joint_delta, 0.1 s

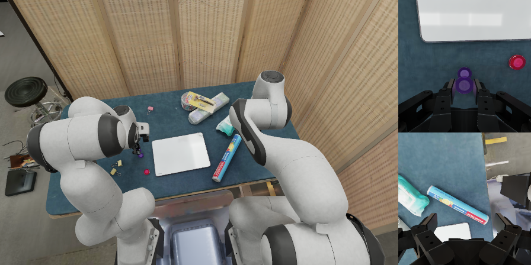R joints -1 -41 0 -153 -1 113 45, 337 -252 327, 3 -3 -100, -100 0 -3, 85. L joints 28 5 -21 -155 5 159 39, 403 291 73, -1 0 -100, -99 -15 1, 27. Camera -193 -12 1140, 55 -2 -84, -2 -100 1

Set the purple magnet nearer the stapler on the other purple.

L494531511503536524472473
